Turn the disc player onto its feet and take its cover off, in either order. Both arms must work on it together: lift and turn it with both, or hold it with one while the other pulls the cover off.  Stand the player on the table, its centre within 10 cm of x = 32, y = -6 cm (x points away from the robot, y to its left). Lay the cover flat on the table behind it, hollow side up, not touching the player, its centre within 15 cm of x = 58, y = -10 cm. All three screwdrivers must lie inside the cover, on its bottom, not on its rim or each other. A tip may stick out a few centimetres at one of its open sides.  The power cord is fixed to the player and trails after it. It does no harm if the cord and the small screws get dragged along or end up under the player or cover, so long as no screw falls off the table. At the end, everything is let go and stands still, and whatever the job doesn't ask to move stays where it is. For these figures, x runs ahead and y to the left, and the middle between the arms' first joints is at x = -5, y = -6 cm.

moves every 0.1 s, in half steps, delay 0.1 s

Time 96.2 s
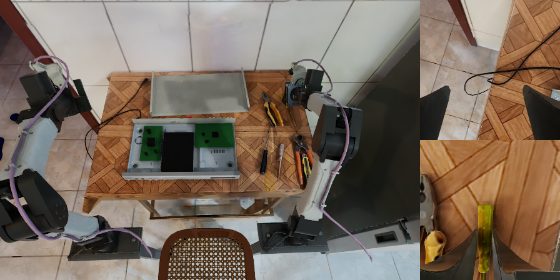C562 R588704415480567572597505522017 L386663373477559577595499530087

R505392532524500494490
R504400526522500496490
R504402526522500496490
R504402526522500496490
R504410524520500496490
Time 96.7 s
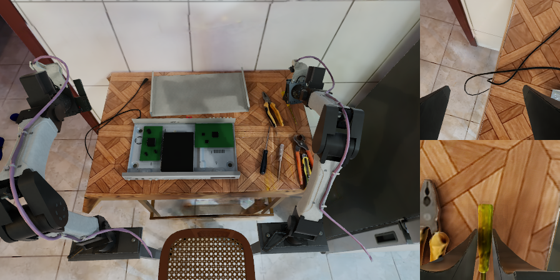C562 R589699417481564574597504522017 L386663373477559577595499530087

R504438516514500497490
R501476506
R500508498
R500518496
R500518496
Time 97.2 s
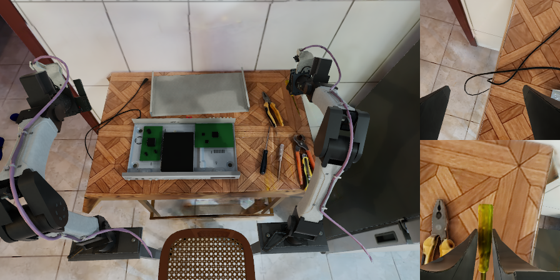C562 R589689419482558579597500522017 L386663373477559577595499530087

R500516496
R498516496
R498516496
R498516496
R498516496
R498516496
R498516496
R498516496
R498514496
R500514498
R500512498
R500510500
R500508500
hold
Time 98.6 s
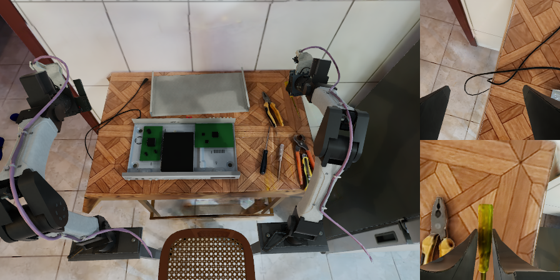C562 R589690419481559578597501522017 L386663373477559577595499530087

hold
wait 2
R470496505
R441496510
R417494514
R411492517
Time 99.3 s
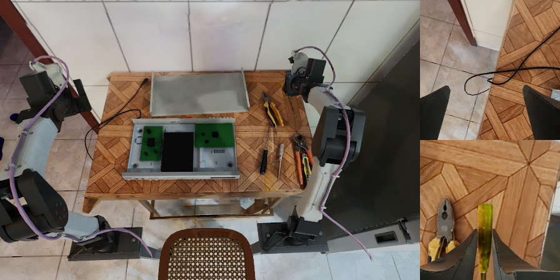C562 R581691419480560577597500525017 L386663373477559577595499530087

R420490520
R428488523502508502490
R430480527504508502490
R427472531506508501490
R427468531508508501490
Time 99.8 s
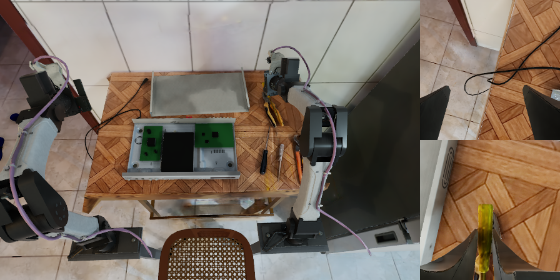C562 R562693421479562576597501526017 L386663373477559577595499530087

R424470529506508501490
R424474527506508501490
R426474529506508503490
R424474529506508503490
R424474529506508503490
